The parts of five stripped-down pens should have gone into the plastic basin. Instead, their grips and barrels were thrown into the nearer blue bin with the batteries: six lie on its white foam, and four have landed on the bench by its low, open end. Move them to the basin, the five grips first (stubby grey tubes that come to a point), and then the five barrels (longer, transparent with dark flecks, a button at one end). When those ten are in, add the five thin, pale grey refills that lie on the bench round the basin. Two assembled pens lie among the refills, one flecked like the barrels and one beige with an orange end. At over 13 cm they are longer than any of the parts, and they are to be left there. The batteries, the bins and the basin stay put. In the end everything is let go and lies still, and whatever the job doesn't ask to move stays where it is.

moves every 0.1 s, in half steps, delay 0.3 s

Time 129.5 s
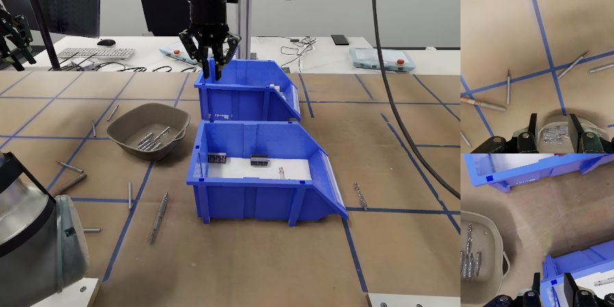C542 R487569391500600500594500465027 L371568406523597498531495595034

R506500495
R503502498
hold
hold
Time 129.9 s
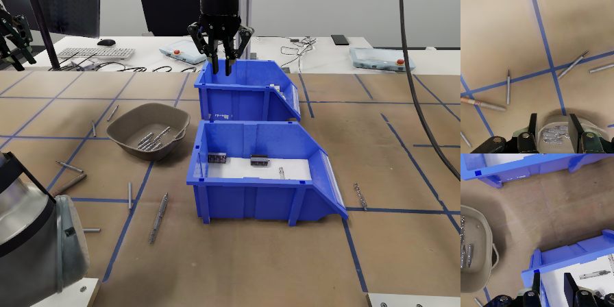C542 R491566388500600500594500467027 L371568406523597498531495595034

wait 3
R508504501
R535516504
R576532507502496499500
R627552505502492499500
R675572497502488499500
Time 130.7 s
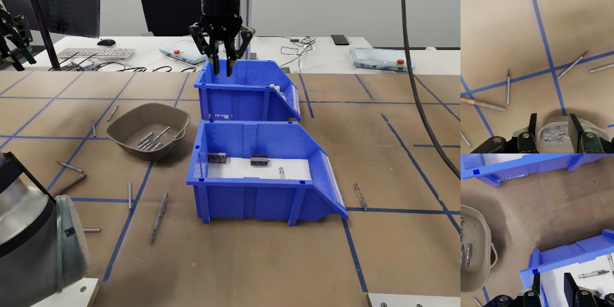C542 R492566387500600500594500467027 L371568406523597498531495595034

R716592482500484500500
R744610459500482500500
R696590460500486500500
R702598438500484500500
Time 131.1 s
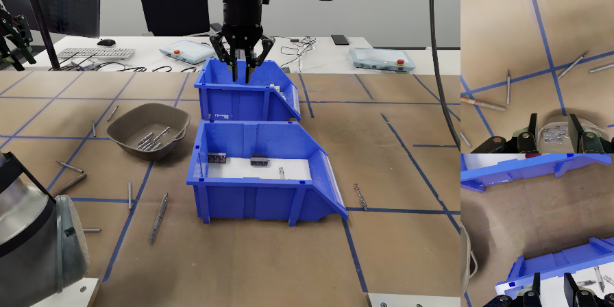C542 R505572388500600500595500470027 L371568406523597498531495595034

R704608414500482500500
R715620387500480500500
R667596404500484500500
R660600387500484500500
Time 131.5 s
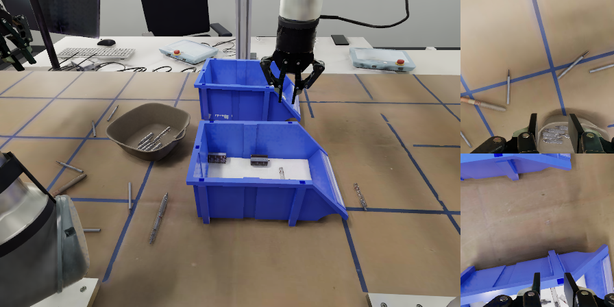C542 R531584383500600500597500476027 L371568406523597498531495595034

R644600374500484500500
R634602364500484500500
R617598361500486500500
R593586376500488500500
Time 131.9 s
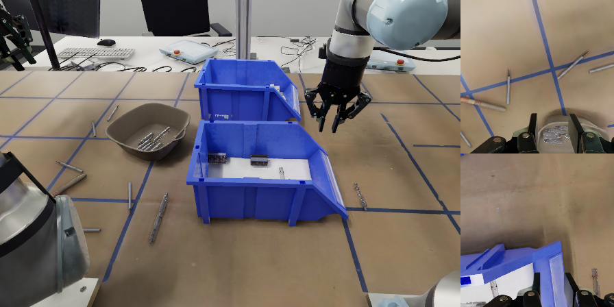C542 R554597371500600499599500483027 L371568406523597498531495595034

R564564404502490499500
R540542436503494500500
R522524462
R510512480
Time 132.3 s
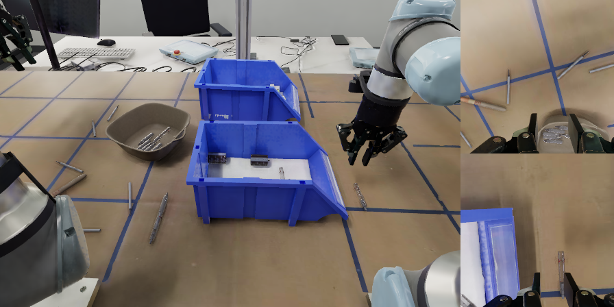C542 R569608355500600499599500489027 L371568406523597498531495595034

R504506492
R502502496
hold
hold
